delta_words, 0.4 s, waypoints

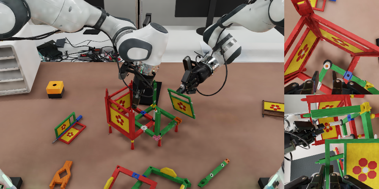R 170 619 869, -71 27 -66, 31 95 6, 9. L -21 646 822, -26 97 5, 23 1 97, 26. Camera 817, 0 59 81, 100 -1 0

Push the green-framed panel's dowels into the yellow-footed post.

R left 25 up 6 away 8 tipnear 2 ccw 2 tipleft 10 close 9 L right 0 tipaway 0 open 1
